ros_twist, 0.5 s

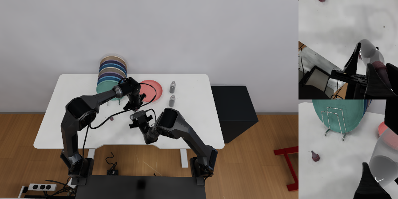R 294 35 103, 80 39 -46, 44 -90 0, 38. L 296 36 189, 0 0 -100, 65 -76 0, 21. Camera -152 -47 1011, 53 1 -85, 0 -100 -1

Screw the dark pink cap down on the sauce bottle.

right_twist: {linear: {x: 0.000, y: 0.000, z: 0.000}, angular: {x: 0.00, y: 0.00, z: 0.00}}
right_gripper: {position: 0.000}
left_twist: {linear: {x: 0.000, y: 0.002, z: -0.001}, angular: {x: 0.03, y: 0.00, z: -2.06}}
left_gripper: {position: 0.010}
